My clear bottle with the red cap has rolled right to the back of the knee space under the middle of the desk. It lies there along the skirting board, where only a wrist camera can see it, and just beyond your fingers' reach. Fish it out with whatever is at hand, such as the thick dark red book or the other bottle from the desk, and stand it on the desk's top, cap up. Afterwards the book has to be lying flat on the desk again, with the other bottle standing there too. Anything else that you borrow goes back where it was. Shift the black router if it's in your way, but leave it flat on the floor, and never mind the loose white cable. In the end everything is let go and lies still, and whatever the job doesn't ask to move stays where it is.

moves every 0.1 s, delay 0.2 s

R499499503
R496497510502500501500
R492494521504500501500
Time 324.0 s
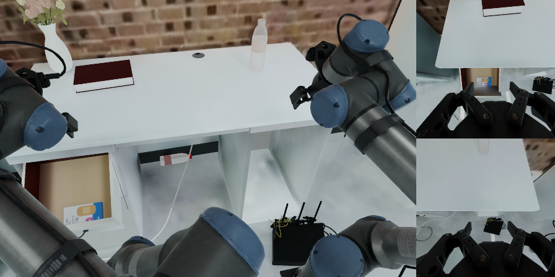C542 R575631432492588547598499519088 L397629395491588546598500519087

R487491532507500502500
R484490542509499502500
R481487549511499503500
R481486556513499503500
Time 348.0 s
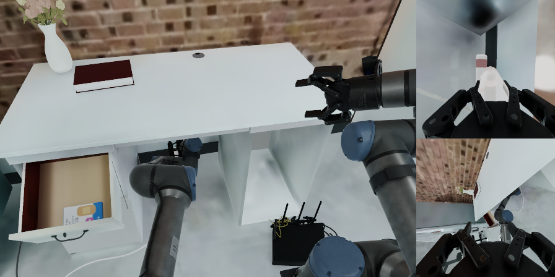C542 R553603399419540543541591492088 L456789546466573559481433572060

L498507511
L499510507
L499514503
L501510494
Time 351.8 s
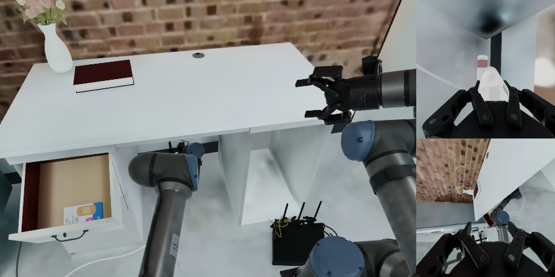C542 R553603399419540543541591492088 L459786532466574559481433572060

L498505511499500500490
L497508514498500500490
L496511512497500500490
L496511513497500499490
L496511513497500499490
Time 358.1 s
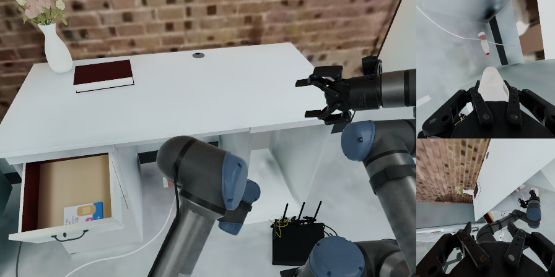C542 R553603399419540543541591492088 L522751451484571568518434573060

L507461401503515503490
L500466411503514502490
L495472424503512502490
L492477438502510502490
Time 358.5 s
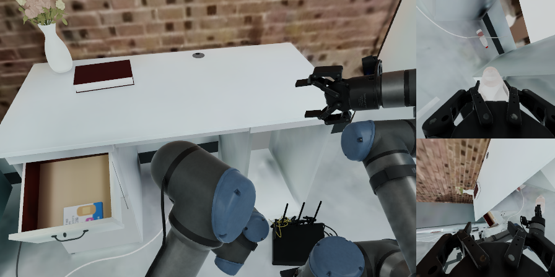C542 R553603399419540543541591492088 L528736413496568573535433565060

L492484454501507502490
L494490472501505501490
L497496488
L498499497
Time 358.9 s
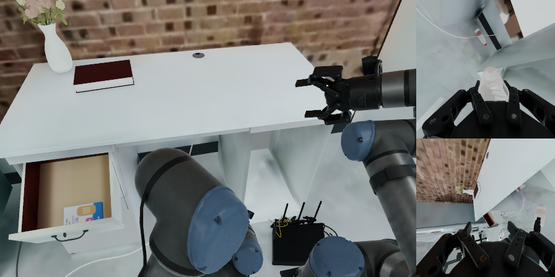C542 R553603399419540543541591492088 L526728392503567575544432559060

hold
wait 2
L504489504501500497490
L516459512505502490490
L529414523511506481490
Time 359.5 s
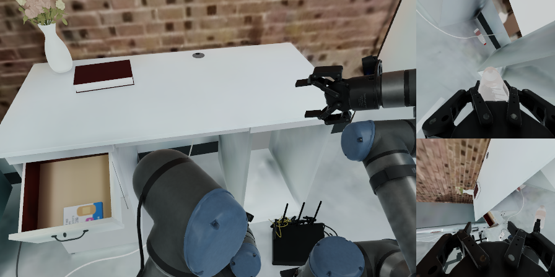C542 R553603399419540543541591492088 L525727390504566575545432558060

L535367527519509474490
L523401519514507481490
L516382512518508480490
L507361503522510478490
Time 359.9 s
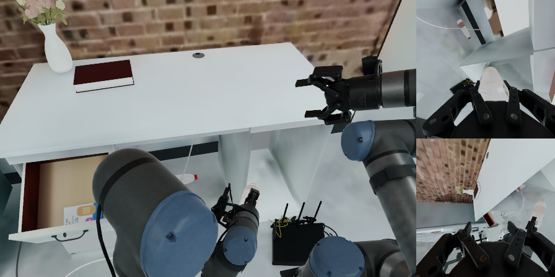C542 R553603399419540543541591492088 L535696397523551583531415543060

L505371502521508480490
L495376491521508483490
L487382481522507485490
L486391482521506486490
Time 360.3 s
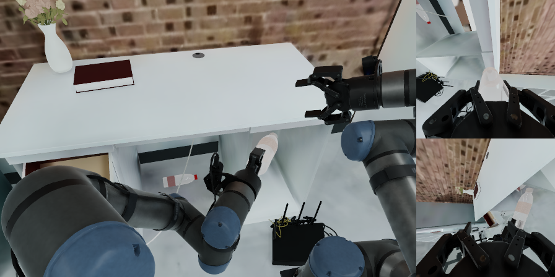C542 R553603399419540543541591492088 L537653399541523588512403520060

L486421480516504491490
L490452486510503495490
L491457487509502495490
L498490497
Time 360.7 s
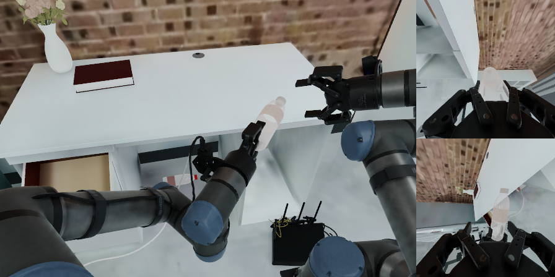C542 R553603399419540543541591492088 L533619393548496587498400497060

hold
hold
hold
hold
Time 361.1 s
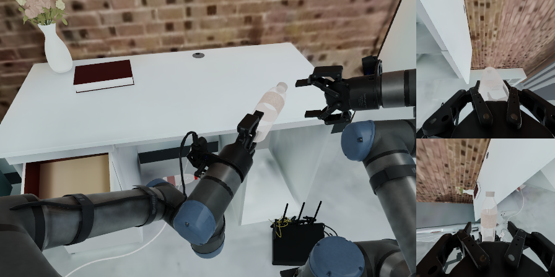C542 R553603399419540543541591492088 L531612390549490587495400492060

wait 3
R482509505495493502500
R448526510486480503500
R433534509482475503500
R454523504488483501500
R485508500496495500500
hold
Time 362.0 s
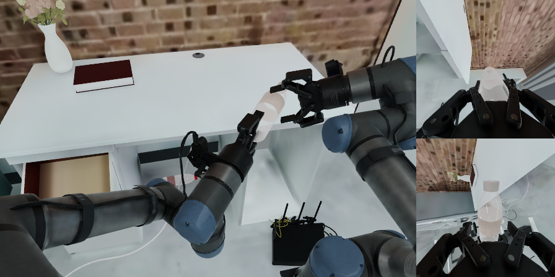C542 R537611402412543519541590488088 L531612391549490586495400492060

hold
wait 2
R500499500500500500460
R500499500500500500460
R500500500500500500460
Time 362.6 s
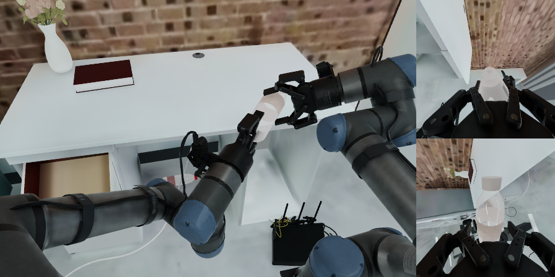C542 R535612402411543516541590487088 L531612391549490586495400492060

R500500500500500500460
R500500500500500501460
R500500500500500501460
R500500499500500500460
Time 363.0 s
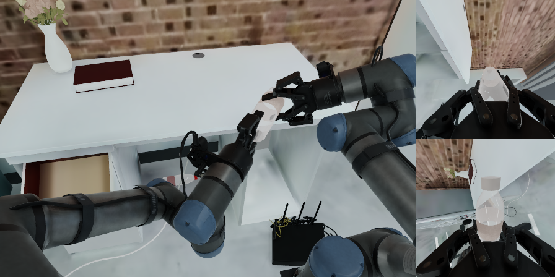C542 R536612402411543517541590487059 L531612391549490587495400491060

hold
hold
hold
L500500500500500500528
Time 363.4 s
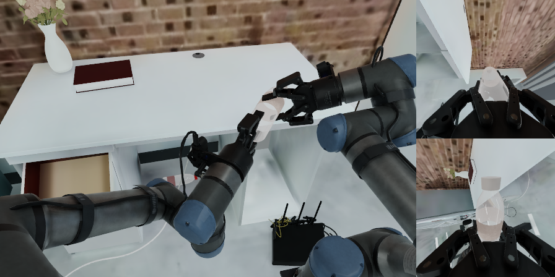C542 R536612402411543517541590487059 L531612391549490586495400492060

L500500500500500500528
L500500500500500500528
L500501500500500500521
L500501500500500500508
